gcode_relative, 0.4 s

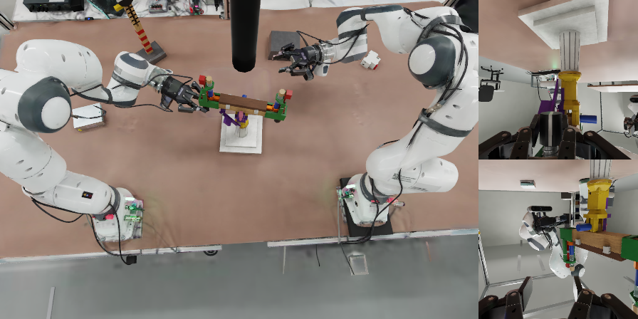R 459 -172 294, -30 94 15, -95 -30 -3, 54. L 329 114 232, -44 -85 -29, 89 -46 -3, 28. Camera -177 11 1164, 29 -1 -96, -6 -100 0

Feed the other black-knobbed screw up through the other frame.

T1 G91 G1 X0.0 Y0.0 Z0.0 A0.0 B0.0 C0.0 S54.2
T2 G91 G1 X-0.7 Y0.0 Z-4.1 A-1.8 B0.2 C10.4 S0.2
